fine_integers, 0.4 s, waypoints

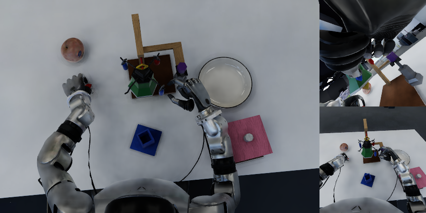R 328 -69 162, 22 89 -40, -87 -1 -50, 24, tips -12 -78 136, -11 -115 134, 0 -77 86, 15 -79 83, 27 -83 74. L 394 202 9, 19 -30 -93, 84 55 0, 26, tips 0 77 132, -3 117 132, 6 81 80, 21 84 75, 35 84 71. Camera 69 -38 956, 26 0 -97, -1 -100 0
32836,-6939,16244,-16428,11735,4812,2414,-1180,-7808,13577,-1139,-11463,13430,26,-7658,8600,1508,-7934,8258,2714,-8306,7375,39437,20230,865,13337,24743,-2511,2631,-13,7694,13249,-251,11682,13158,620,8057,7952,2061,8352,7535,3535,8390,7081

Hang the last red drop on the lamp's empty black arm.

32838,-6946,16236,-16424,11751,4830,2894,-1164,-7860,13558,-1123,-11392,13415,26,-7658,8600,1507,-7934,8258,2714,-8305,7378,39479,20394,808,13320,24757,-2430,569,87,8013,13122,-145,11049,12990,610,8069,7919,2064,8348,7545,3535,8390,7078
